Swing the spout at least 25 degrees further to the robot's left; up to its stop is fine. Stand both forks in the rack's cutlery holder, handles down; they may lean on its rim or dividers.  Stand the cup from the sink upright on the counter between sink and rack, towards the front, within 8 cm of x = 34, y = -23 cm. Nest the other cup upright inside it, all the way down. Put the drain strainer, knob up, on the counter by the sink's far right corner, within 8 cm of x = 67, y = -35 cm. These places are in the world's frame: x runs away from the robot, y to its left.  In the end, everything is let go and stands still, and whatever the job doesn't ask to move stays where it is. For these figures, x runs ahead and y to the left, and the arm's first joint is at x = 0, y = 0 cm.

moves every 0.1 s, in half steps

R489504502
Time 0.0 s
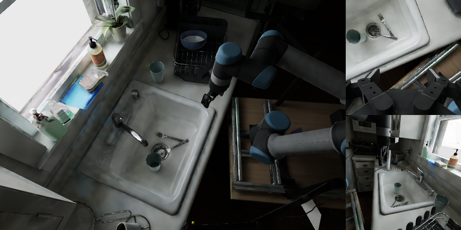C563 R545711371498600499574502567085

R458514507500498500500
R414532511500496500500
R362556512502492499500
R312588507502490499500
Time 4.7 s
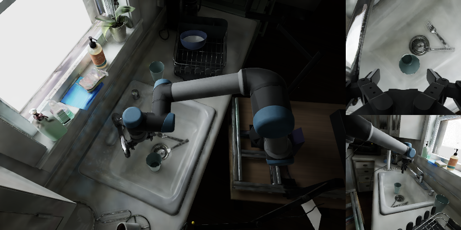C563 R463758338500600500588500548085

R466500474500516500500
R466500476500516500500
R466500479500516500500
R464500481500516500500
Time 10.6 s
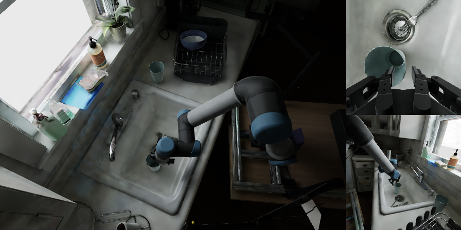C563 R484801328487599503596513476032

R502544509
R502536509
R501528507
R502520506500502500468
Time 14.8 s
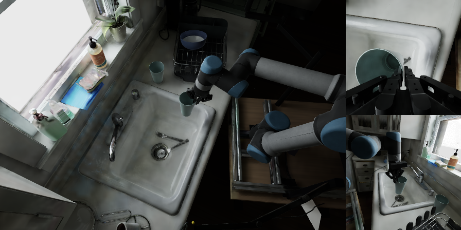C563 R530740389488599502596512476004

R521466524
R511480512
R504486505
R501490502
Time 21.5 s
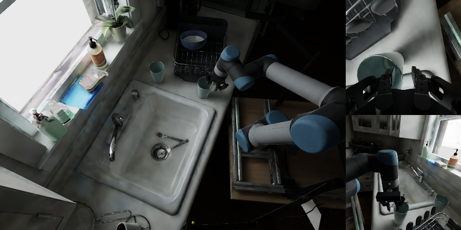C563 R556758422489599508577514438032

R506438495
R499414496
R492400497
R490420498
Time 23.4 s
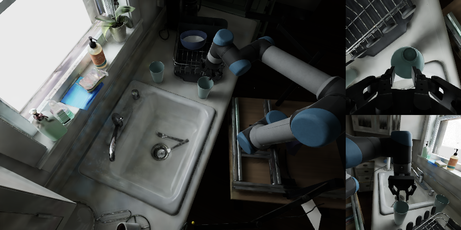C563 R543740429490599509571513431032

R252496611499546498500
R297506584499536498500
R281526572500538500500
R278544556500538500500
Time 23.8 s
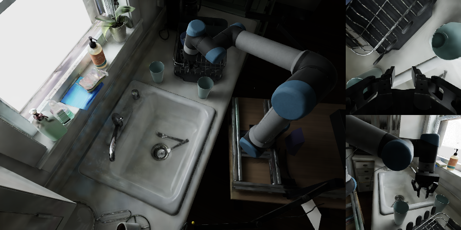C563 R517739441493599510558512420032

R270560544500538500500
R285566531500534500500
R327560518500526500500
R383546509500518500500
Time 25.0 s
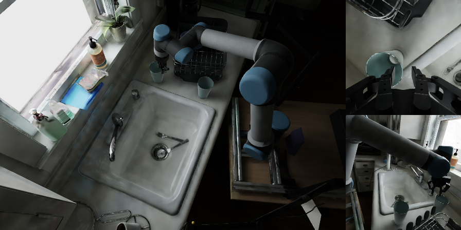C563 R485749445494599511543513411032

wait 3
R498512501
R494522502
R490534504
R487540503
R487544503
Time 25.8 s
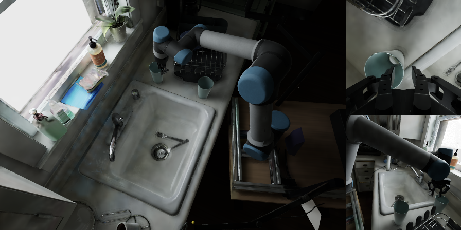C563 R484752446494599511543513411032

R487540503
R490534501
R493528501
R494518500500500500468
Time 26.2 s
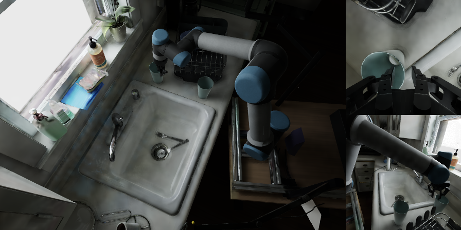C563 R483756446494599511543513411032

R497512500500500500468
R497508500500500500468
R499504498
R499502498500500500476
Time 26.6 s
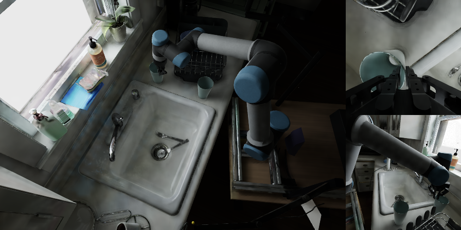C563 R483757446494599511543513411007

R500502497500500500490
R500500497
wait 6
R500494500
R501490502
R506452495
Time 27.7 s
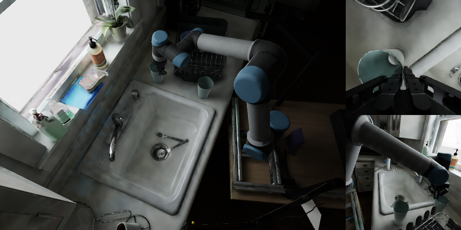C563 R483757446494599511543513411004

R511412491
R533386465
R555370441
R573366420
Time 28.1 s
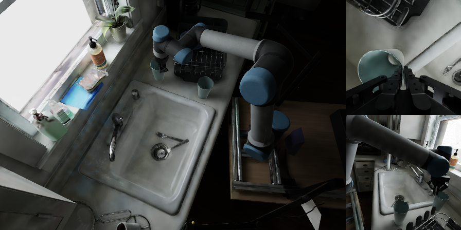C563 R486747443495599511543512411004

R587368405
R572400424
R550430445
R530458468
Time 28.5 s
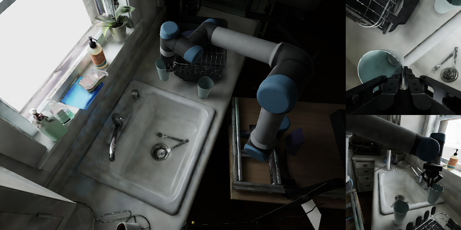C563 R494735433495599511543512411004

R515476484
R509484492
R505490496
R504492499
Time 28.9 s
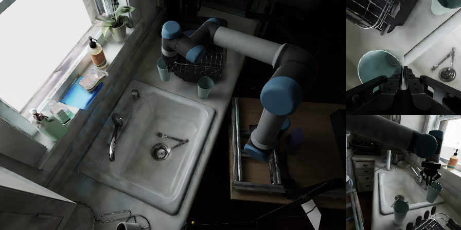C563 R496733432494599511543513411004

R503494500
hold
hold
hold
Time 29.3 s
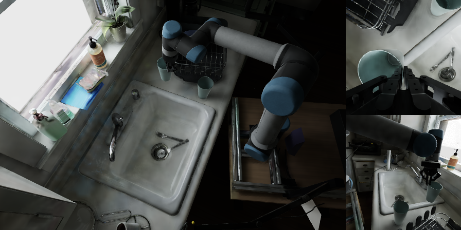C563 R496732432494599511543513411004

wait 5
R514494501
R560476498
R622456491
R690438477
R741434459
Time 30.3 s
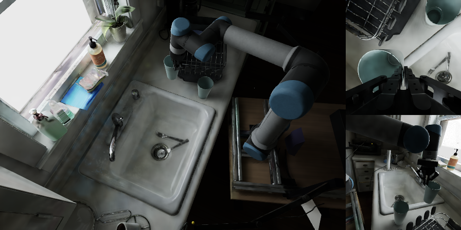C563 R508727431494599512543513411004

R700448461
R711462443
R702478430
R691492423
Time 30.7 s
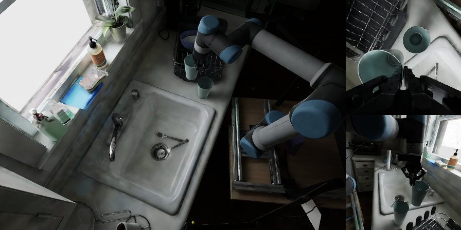C563 R534722426494599512543513411004

R655500431
R607504449
R563506466
R534504481
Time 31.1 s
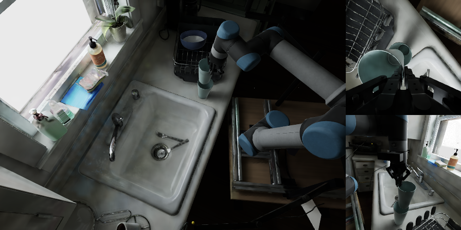C563 R549722419494599512543513411004

R515504490
R508502493
R503502495
hold
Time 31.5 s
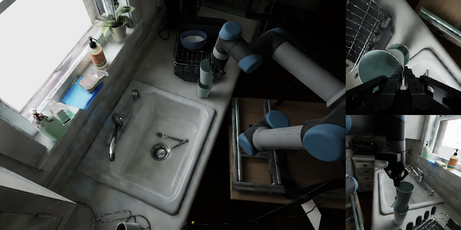C563 R551722418494599512543513411004

hold
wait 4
R498512501
R498524501
R498536501
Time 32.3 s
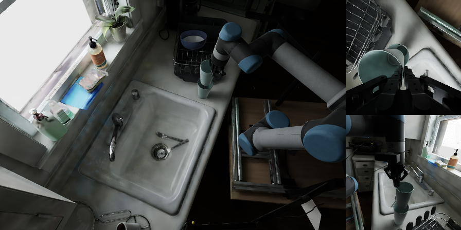C563 R551723418494599511543513411004

R498542501
R498548501
R498550501
R498542501
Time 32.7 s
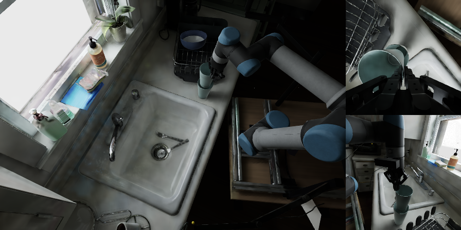C563 R551728418494599511543513411004

R498542501
R500542500
R500546500
R500548500
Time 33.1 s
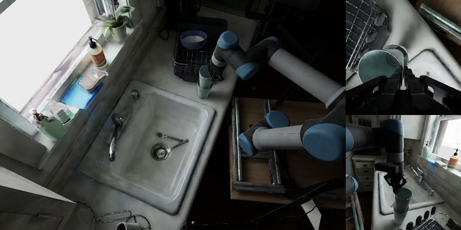C563 R551733418494599511543513411004

R500550503
R500550503
R500542503
R500542503
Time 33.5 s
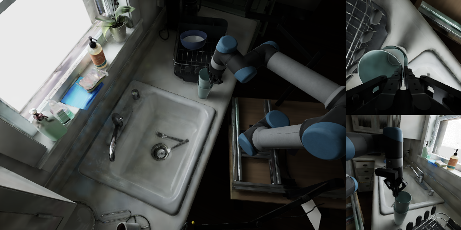C563 R551739418494599511543513411004

R498542501
R498546501
R500548500
R501550502
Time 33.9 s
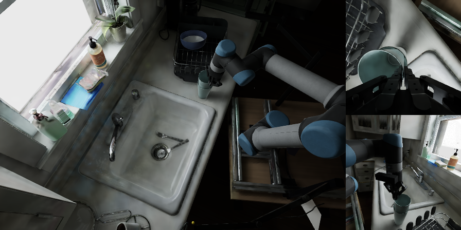C563 R551744418494599511543513411004

R501550502
R500542503
R500536503
R500530503
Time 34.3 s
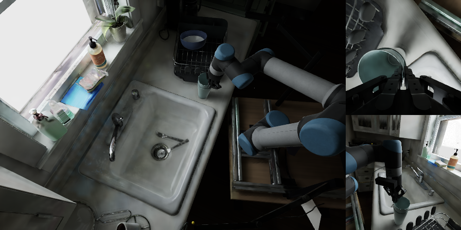C563 R551749418494599511543513411004

R500520503500500500528
R500514503500500500528
R498508501500500500528
R500504500500500500528
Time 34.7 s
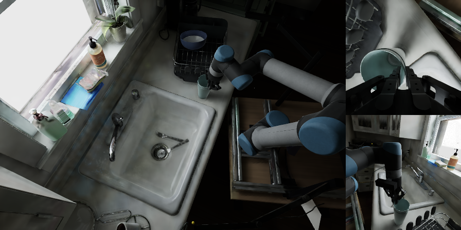C563 R551751418494599511543513411017

R500502500500500500522
R501502502500500500508
hold
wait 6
R499462493499500496500
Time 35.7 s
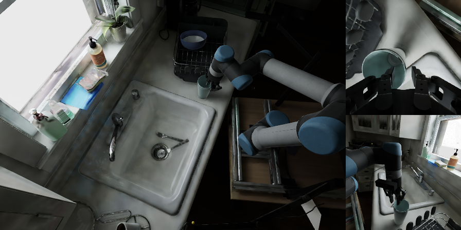C563 R551751418494599511543513411032

R498426486498500494500
R488394474493500483500
R478374463488502474500
R479396467489502475500
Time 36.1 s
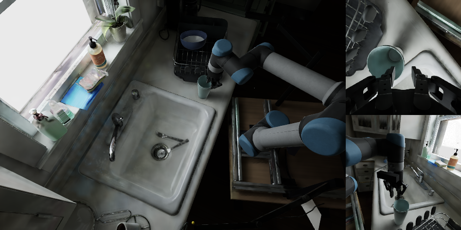C563 R550741416500600508544508410032

R483426475491500481500
R491456484495500488500
R495476491498500494500
R497486497
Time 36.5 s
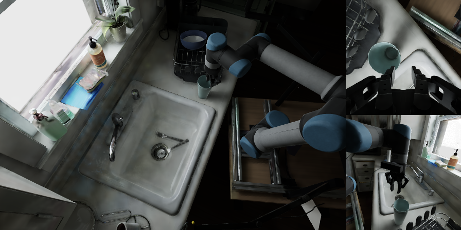C563 R549735413506600505544502410032

R499492498
R499494498
hold
hold
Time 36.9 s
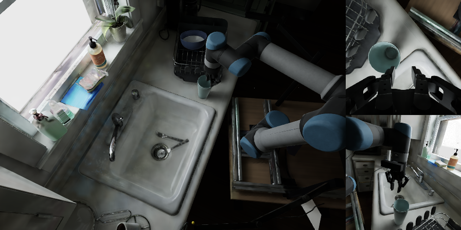C563 R548734413507600505544502410032

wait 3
R493506501
R475522498499500496500
R448546495498500491500
R413576486497500484500
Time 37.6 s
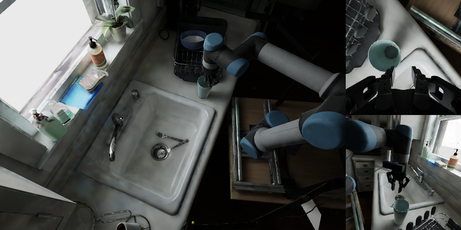C563 R546736413508600505544501410032

R379612471497498479500
R350648450499498474500
R329686423502498469500
R363654431503498476500
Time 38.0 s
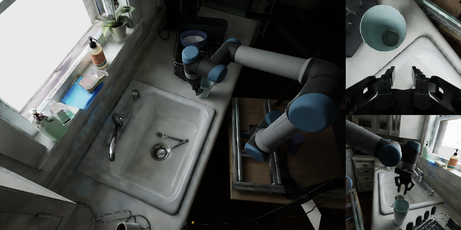C563 R529752408518598504544496410032

R362682406506496473500
R365710379510496472500
R396672397509496476500
R400702370513494475500
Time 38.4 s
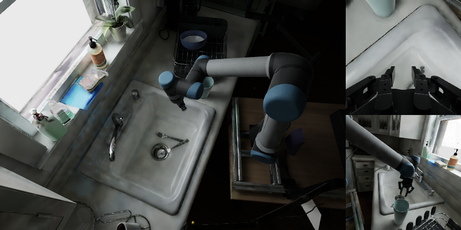C563 R514774396529596507545493411032

R412724348517494474500
R436682375514494480500
R447700358517494480500
R466704352520494480500
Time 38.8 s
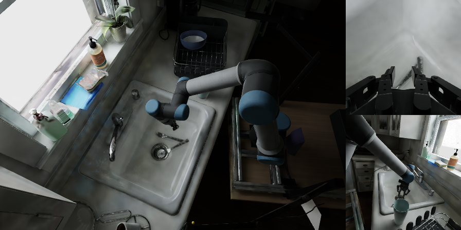C563 R505797380537592514546495412032

R478662384517494486500
R491662383518494487500
R500644397515494490500
R503618415513494491500
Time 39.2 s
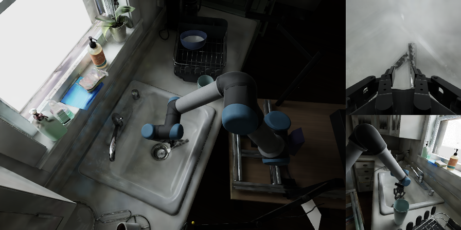C563 R503817366542588521548498412032

R505584439509496495500
R505552464505498496500
R503528482
R501514492
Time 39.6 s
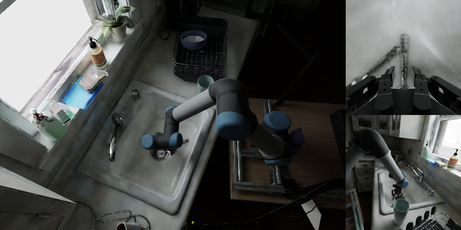C563 R503824360543587524549500413032

R500508497
R500506497
hold
hold
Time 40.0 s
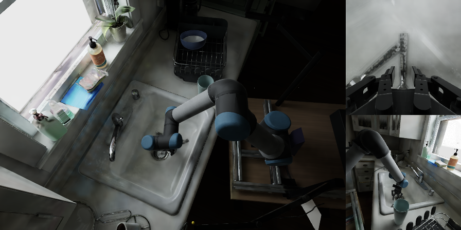C563 R503825360544587524549500413032

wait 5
R500502500
R498504501
R498506501
R500508500
R500508500
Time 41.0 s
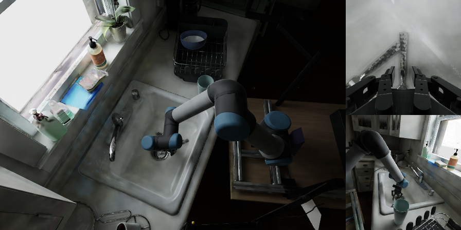C563 R503826360544587524549500413032

R500508500
R500508500
R500508500
R500508500
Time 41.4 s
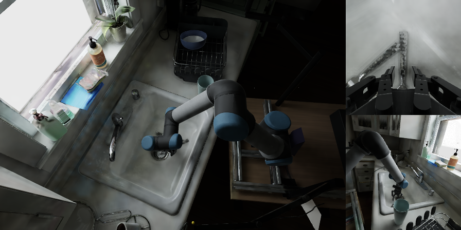C563 R503827360544587524549500413032

R500508500
R500508500
R498510501
R500510500
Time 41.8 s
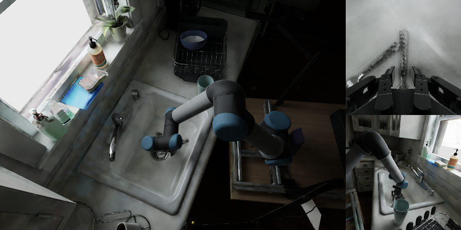C563 R503828360544587524549500413032

R500510500
R500508500
R500508500
R500508500
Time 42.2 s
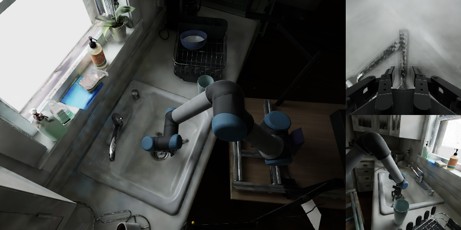C563 R503829360544587524549500413032

R500508500
R500508500
R500510500
R500508500
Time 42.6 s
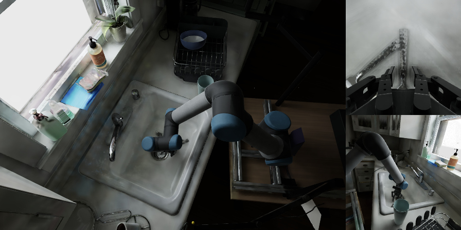C563 R503830360544587524549500413032

R500510500
R500508500
R500508500
R500508500
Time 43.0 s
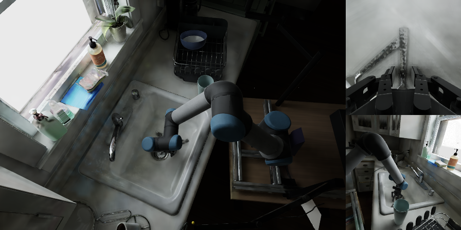C563 R503831360544587524549500413032

R500508500
R500508500
R500510500
R500500500
hold
R500498500
R502496499
R502494499
R502492499
R502492499
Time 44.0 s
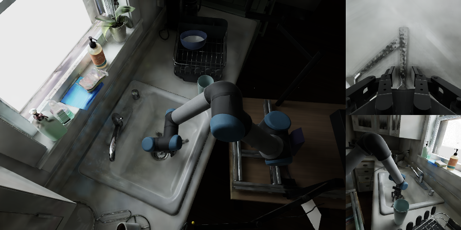C563 R503831360544587524549500413032

R502494499500500500468
R500494500500500500468
R500496500500500500468
R501496502
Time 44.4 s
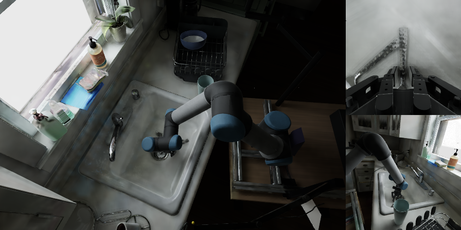C563 R503830359544587524549499413017

R500496500500500500476
R500498500500500500490
R500498500500500500490
R500500500500500500490
